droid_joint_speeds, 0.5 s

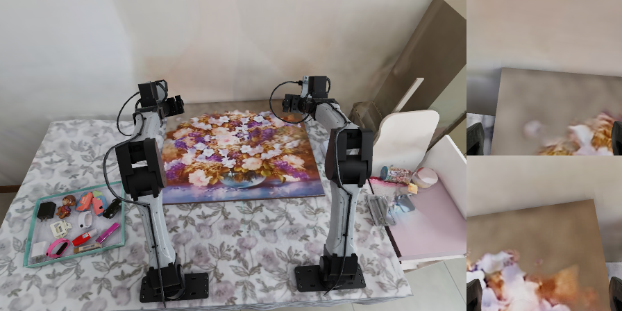R joints -3 134 109 -18 -12 8, 628 -230 111, 74 17 -65, 1 -97 -24, 92. L joints 7 136 113 -15 15 -4, 646 269 127, 79 -16 -59, -3 -98 22, 91. Camera -112 47 861, 56 -2 -83, -6 -100 -2

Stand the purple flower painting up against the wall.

[-0.03, 0.50, 0.65, -0.01, -0.07, 0.06, 0.06, 0.01, 0.51, 0.67, 0.02, 0.06, -0.09, 0.06]
